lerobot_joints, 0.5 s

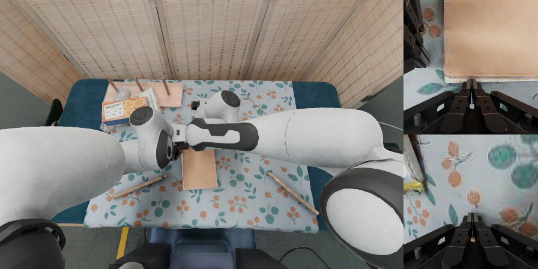R joints -11 46 38 -111 -1 159 -36, 573 84 25, 0 46 -89, 11 -88 -46, 1. L joints -3 21 -10 -138 -20 160 46, 491 123 28, 2 -19 -98, -99 -11 0, 1. Camera 254 3 766, 40 3 -92, 5 -100 -1
{"right_j1.pos": -11.4, "right_j2.pos": 46.4, "right_j3.pos": 38.0, "right_j4.pos": -111.3, "right_j5.pos": -0.6, "right_j6.pos": 158.6, "right_j7.pos": -35.6, "right_grip.pos": 2, "left_j1.pos": -2.6, "left_j2.pos": 20.6, "left_j3.pos": -10.2, "left_j4.pos": -137.5, "left_j5.pos": -20.2, "left_j6.pos": 160.1, "left_j7.pos": 45.5, "left_grip.pos": 2}

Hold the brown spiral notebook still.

{"right_j1.pos": -11.4, "right_j2.pos": 46.5, "right_j3.pos": 38.0, "right_j4.pos": -111.2, "right_j5.pos": -0.6, "right_j6.pos": 158.1, "right_j7.pos": -35.6, "right_grip.pos": 0, "left_j1.pos": -2.2, "left_j2.pos": 21.2, "left_j3.pos": -10.6, "left_j4.pos": -137.3, "left_j5.pos": -20.5, "left_j6.pos": 160.4, "left_j7.pos": 45.8, "left_grip.pos": 0}
